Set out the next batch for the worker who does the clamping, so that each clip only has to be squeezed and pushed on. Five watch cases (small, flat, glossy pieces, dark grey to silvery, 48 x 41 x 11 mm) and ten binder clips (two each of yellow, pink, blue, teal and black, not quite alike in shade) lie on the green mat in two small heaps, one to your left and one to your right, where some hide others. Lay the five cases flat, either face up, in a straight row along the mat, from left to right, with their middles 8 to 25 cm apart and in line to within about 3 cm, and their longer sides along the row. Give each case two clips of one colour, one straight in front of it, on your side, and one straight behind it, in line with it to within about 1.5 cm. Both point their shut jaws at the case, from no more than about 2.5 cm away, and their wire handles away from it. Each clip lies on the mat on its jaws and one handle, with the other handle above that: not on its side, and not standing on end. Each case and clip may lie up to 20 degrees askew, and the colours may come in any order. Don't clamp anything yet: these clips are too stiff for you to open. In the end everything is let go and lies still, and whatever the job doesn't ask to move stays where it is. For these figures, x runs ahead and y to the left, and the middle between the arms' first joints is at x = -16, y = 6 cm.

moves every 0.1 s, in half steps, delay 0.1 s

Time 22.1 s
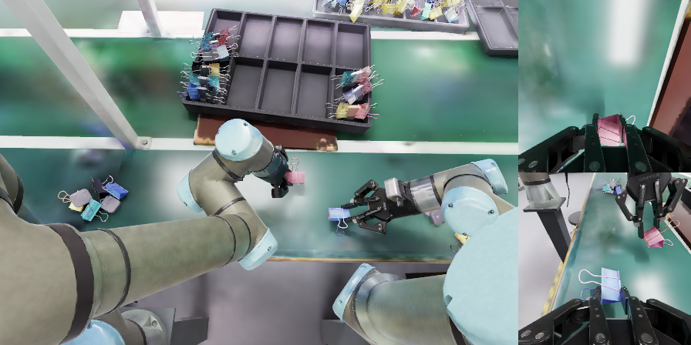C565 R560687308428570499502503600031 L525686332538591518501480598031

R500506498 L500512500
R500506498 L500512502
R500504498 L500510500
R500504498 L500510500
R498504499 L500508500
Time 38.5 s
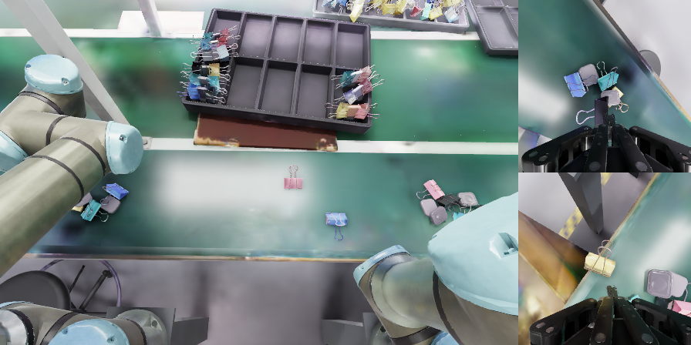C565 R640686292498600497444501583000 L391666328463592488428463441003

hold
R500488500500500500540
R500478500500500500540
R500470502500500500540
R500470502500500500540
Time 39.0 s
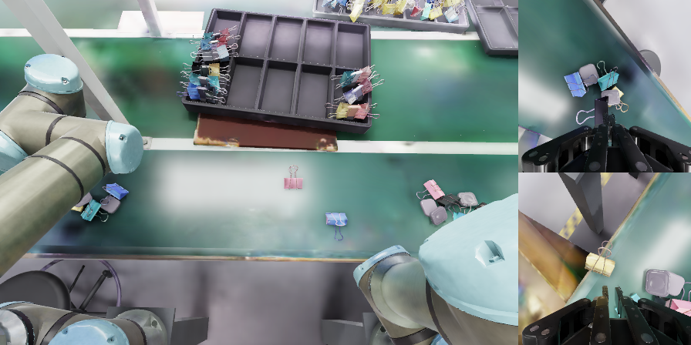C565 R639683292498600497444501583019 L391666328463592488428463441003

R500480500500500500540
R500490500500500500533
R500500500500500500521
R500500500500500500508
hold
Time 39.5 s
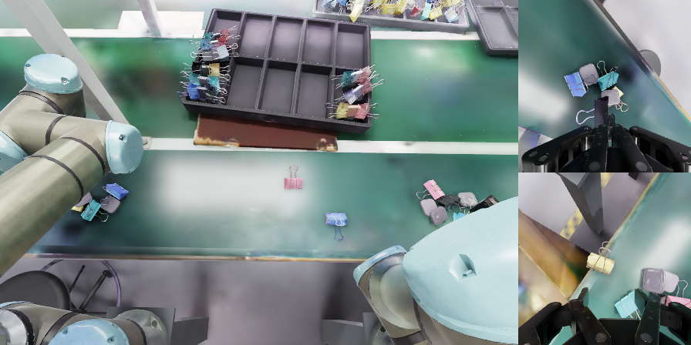C565 R640680292498600497444501583070 L391665328463592488428463441003

hold
R497512488495512512500
R488530460484540537500
R476542438475564558500
R476532444476562553500
R485516471486534528500
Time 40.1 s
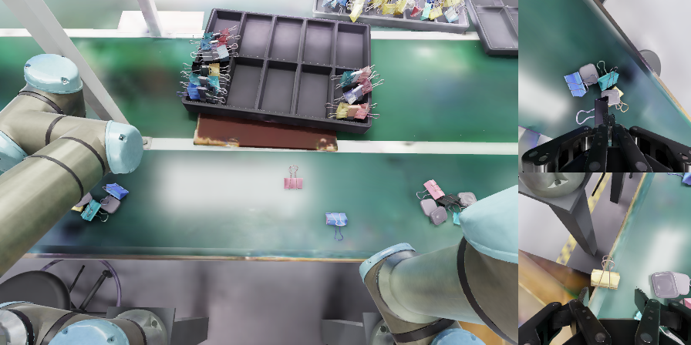C565 R637685284473596491467500594070 L391665328463592488428463441003

R496502493496510509500
hold
hold
hold
hold
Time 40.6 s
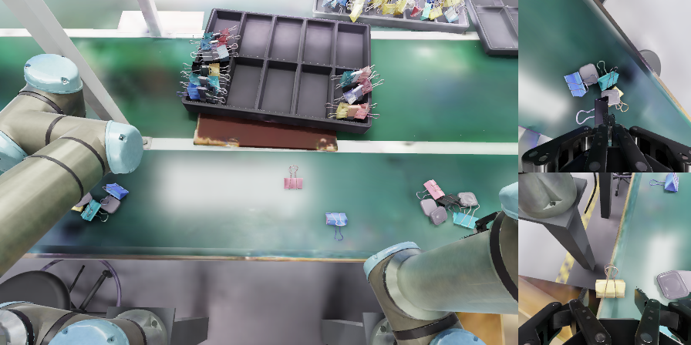C565 R636686282464593491476501597070 L391665328463592488428464441003

L505502503500498498497
L525506510497492497497
L553512522494484493497
L584520531490476492497
L608526535487470491497
L630530536482462492497
L646532534478456495497
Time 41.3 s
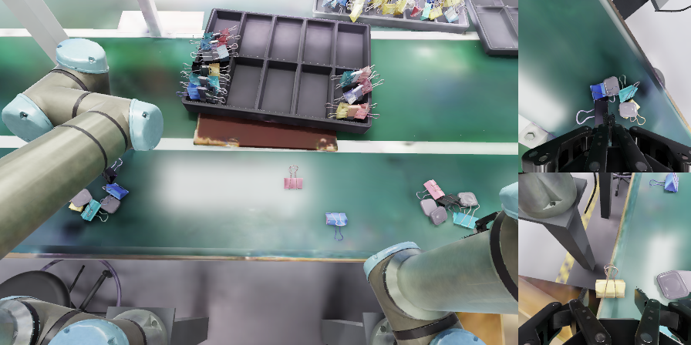C565 R636686282464593491476501597070 L407669334471593477436463432003

L658532529475452500497
L663534519473452507497
L665534510472452511497
L660532504471452515497
L650530498472456519497
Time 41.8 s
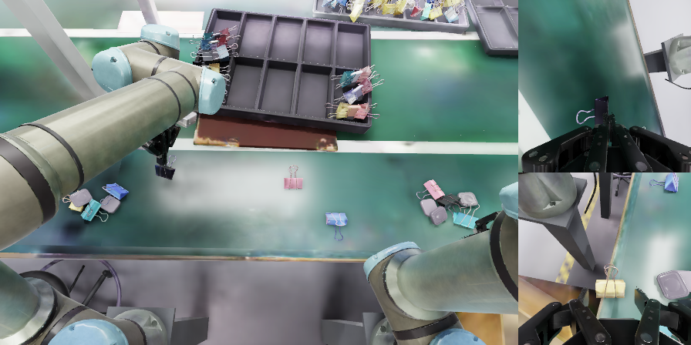C565 R636686282464593491476501597070 L443675339482585451465447422003

L634528493474460521497
L613524488478468520497
L584520489483476516497
L552512493490486511497
L524508496495494505497
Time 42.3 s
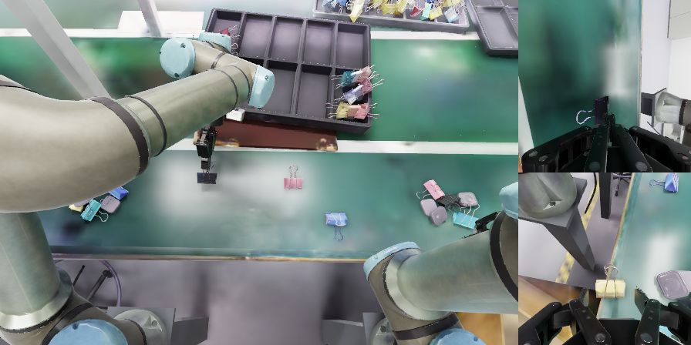C565 R636686282464593491476501597070 L468680338486573433494432427003

L506504499
hold
hold
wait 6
R498508499501500489500 L500504500
R493512498504500483500 L500506500
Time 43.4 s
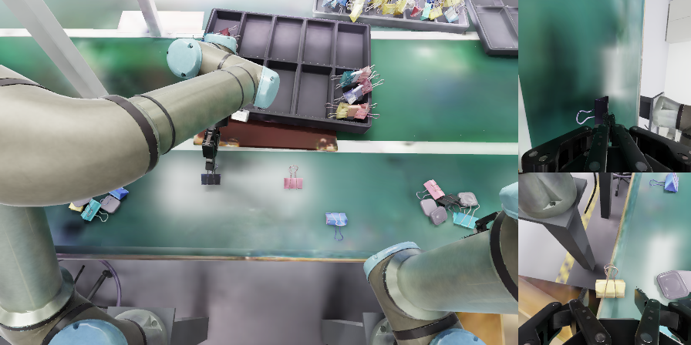C565 R636686282465593491476501597070 L470681337486572432497431428003

R491516498506498476500 L500510500
R491512498506498482500 L500510498
R493512498503498487500 L500510498
R493512498500500494500 L500508498
R496512499501500496500 L500508500
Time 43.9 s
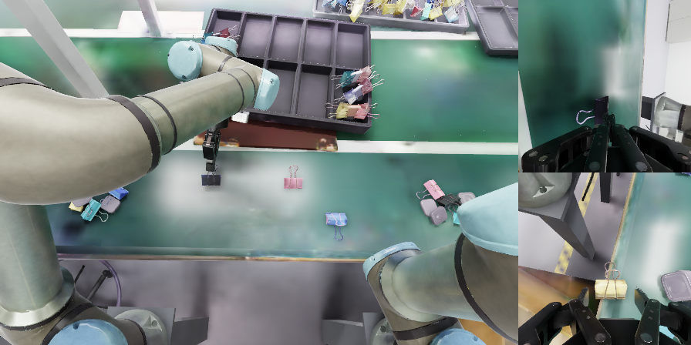C565 R635689282478597494476501597070 L470683337486572432497431428003

R496512499 L500506498
R496510499501500496500 L500506498
R496510499 L500506498
R496508499 L500504500
R496506499 L500504500
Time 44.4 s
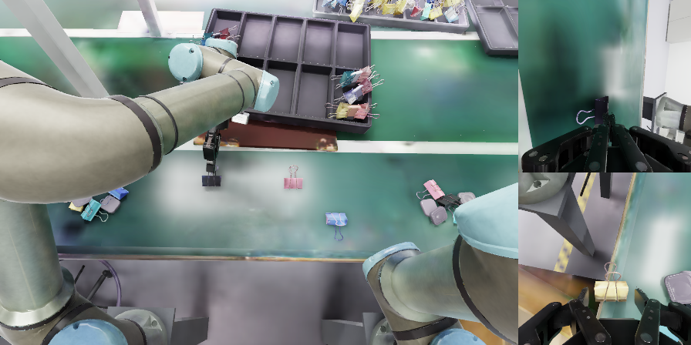C565 R634691282480598495476501597070 L470684337486572432497431428003

R496506499 L500504500
R496508499 L500504500
R498508499 L500504500
R498508499 L500504498
R498506499 L500504498
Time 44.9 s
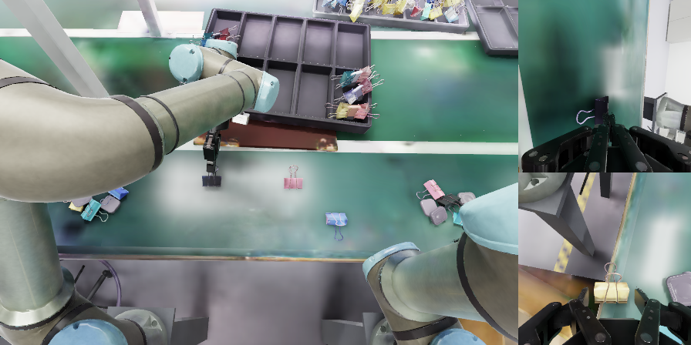C565 R634693282480598495476501597070 L470685337486572432497431428003

R496506499 L500504498
R496506499
R496508499 L500504500
R498508499 L500504500
R498506499 L500504500
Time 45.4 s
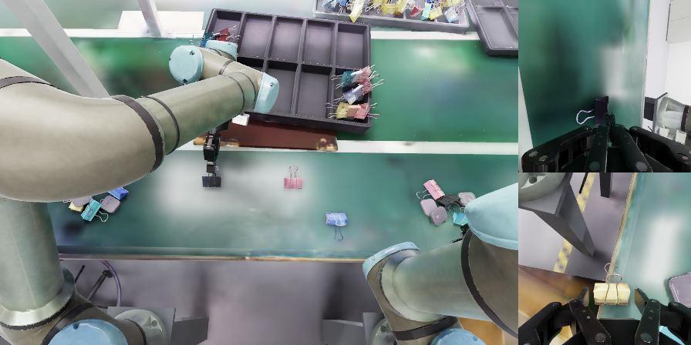C565 R633694282480598495476501597070 L470685337486572432497431428003

R498506499 L500504500
R496504499
R498504499
hold
hold
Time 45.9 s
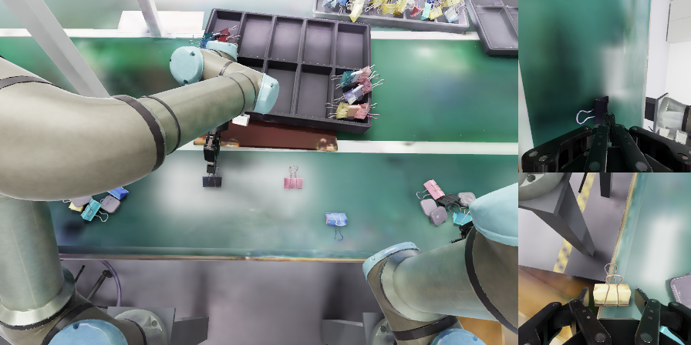C565 R633695281480598495476501597070 L470686337486572432497431428003

hold
R498502500500500500460 L500500498500500500516
R498500500500500500460 L500500500500500500516
R498500500500500500460 L500500500500500500516
R498500500500500500460
R500500500500500500460
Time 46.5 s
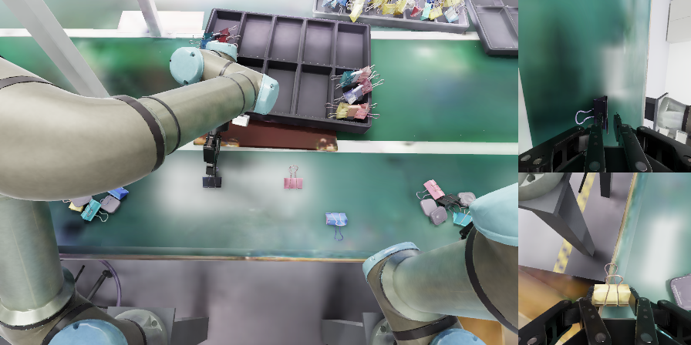C565 R633695281480598494476501597052 L470686337486571431497430428019

R500500500500500500460
R500500500500500500460
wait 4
R500498500 L502490508
R500496500 L504482516
R500494500 L505478521
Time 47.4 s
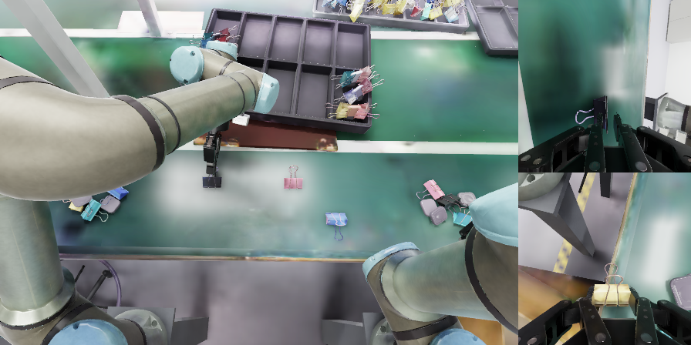C565 R633695281480598494476501597052 L471685338486571432497431428019

R502494501 L501480520
R502494501 L500478518
R502494501 L500478516
R502494500 L500488510
R502492501 L499488504
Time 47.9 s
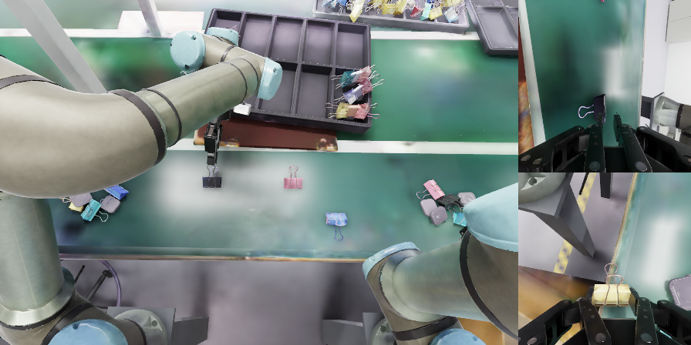C565 R633694281480598494476501597052 L472680342486572432496431428019

R502492501 L498486500
R502492501 L498480500
R502494501 L498484500
R502486501 L498482500
R502478501 L498476500
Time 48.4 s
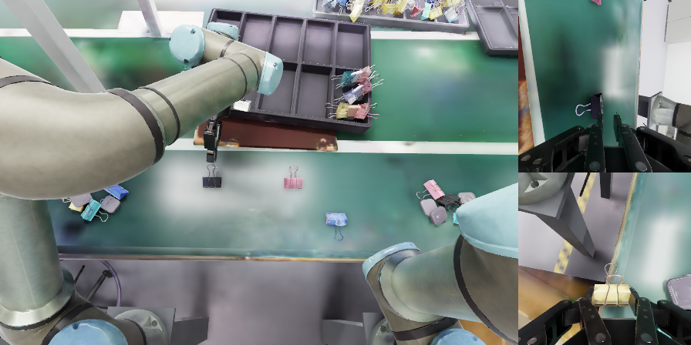C565 R633692281480598494476501597052 L472677342486571431497430428019

R502470501 L499470502
R502470501 L498470500
R502470501 L498470500
R502470500 L498470500
R502480500 L499480502
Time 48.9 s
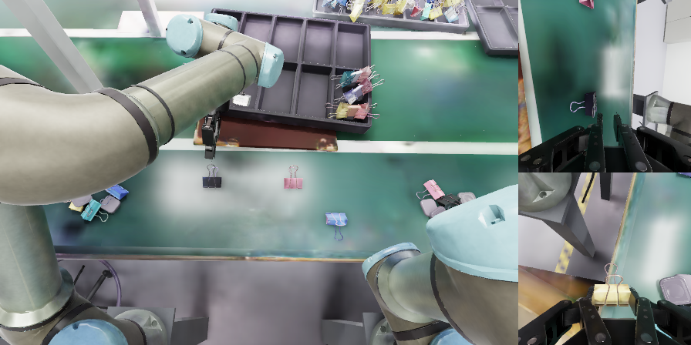C565 R633687281480598494476501597052 L471671342486571431497430428019

R502490501 L499492502
hold
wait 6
L489498499506496500500
L458496498520484505500
L420494493540468513500
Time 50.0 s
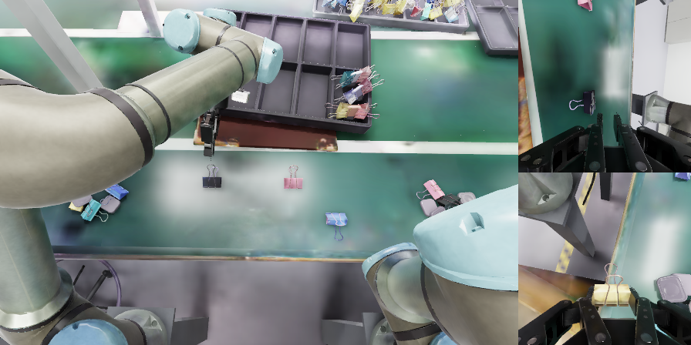C565 R633685282480598494476501597052 L470669343487573433498432426019

L390492488551456516500
L384492481555450515500
L396494479548452513500
L427498481535464508500
L465500490516484504500
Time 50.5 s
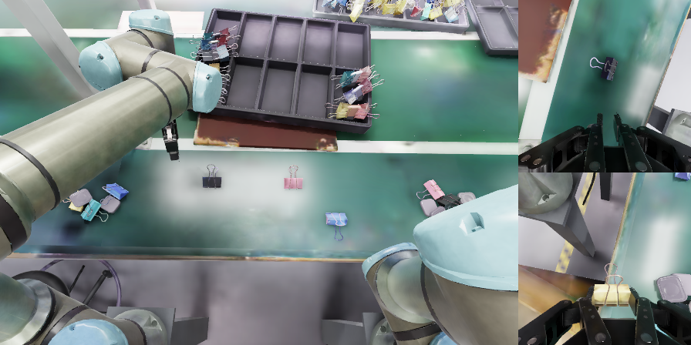C565 R633685282480598494476501597052 L448668340496592462531465412019

L491502496
hold
L501504498
hold
hold
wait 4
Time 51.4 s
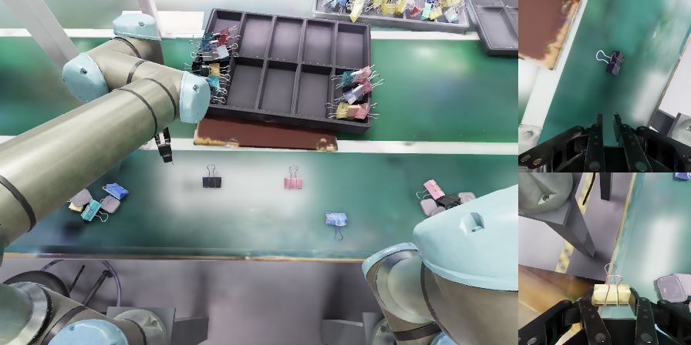C565 R633685282480598494476501597052 L445668339496594465535469412019

L475506498505488503500
L413520491517462510500
L337534473531430517500
L294540450541410523500
L303538436540410521500
L360526444529434516500
